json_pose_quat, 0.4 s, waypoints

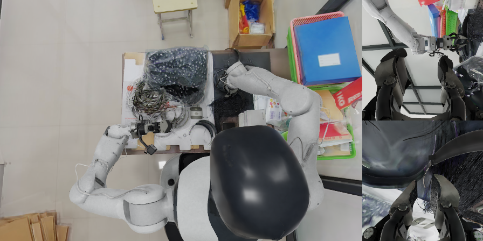R 473 -173 31, 0 1 -100, -88 -48 -1, 18. L 292 159 195, -1 -100 8, 13 -8 -99, 41. Camera 141 121 1227, 16 -2 -99, -11 -99 0
{"right": {"position": [0.473, -0.173, 0.031], "rotation": [0.007, -0.859, 0.512, 0.002], "gripper": 0.018}, "left": {"position": [0.292, 0.159, 0.195], "rotation": [0.043, 0.048, 0.678, -0.732], "gripper": 0.041}}

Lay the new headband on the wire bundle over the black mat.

{"right": {"position": [0.473, -0.173, 0.088], "rotation": [-0.016, -0.859, 0.511, -0.035]}, "left": {"rotation": [0.042, 0.049, 0.678, -0.732], "gripper": 0.042}}
